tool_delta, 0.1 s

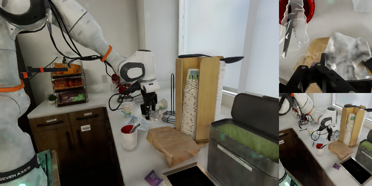R 41 323 693, 5 99 15, 52 -15 84, 71. Camera 496, -2 27 96, 100 6 0

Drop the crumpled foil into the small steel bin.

R462492466494495510460
